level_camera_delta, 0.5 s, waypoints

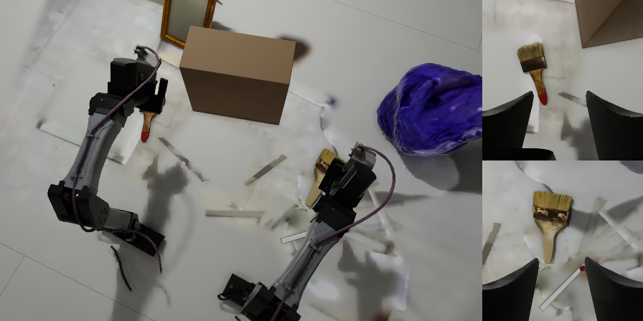R 283 946 230, 36 71 61, 88 -4 -48, 59. L -271 940 497, 22 74 64, 94 3 -35, 69. Camera 1178, 0 95 30, 100 0 0

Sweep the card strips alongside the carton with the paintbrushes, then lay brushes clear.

R495564524526501488500 L472551536521486494499
